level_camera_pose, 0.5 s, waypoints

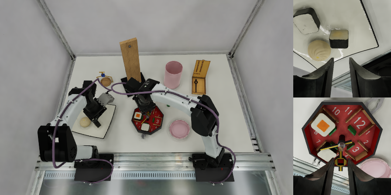R -27 845 391, -12 97 19, 86 0 52, 21. L -311 871 368, 6 100 5, 70 -1 -71, 27. Camera 970, -3 87 49, 100 3 0
R493711348488597519586500552021 L422718342506600505570499429027

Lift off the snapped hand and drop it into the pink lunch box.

R509692357488597520586500551000
